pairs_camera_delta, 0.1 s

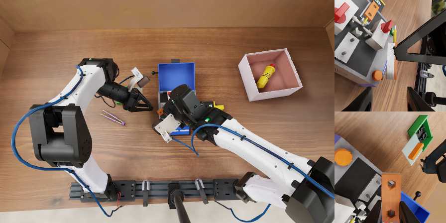R -2 -10 686, -49 -16 85, -60 -65 -47, 18. L -68 -19 680, 83 36 43, 29 37 -88, 35. Camera 787, 0 -31 -95

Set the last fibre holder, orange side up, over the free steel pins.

R: position x=+0 y=+0 z=+0 rotation rx=+0.0 ry=+0.0 rz=+0.0 grip=-6 | L: position x=-6 y=-3 z=+0 rotation rx=+1.4 ry=+0.1 rz=+0.4 grip=+1
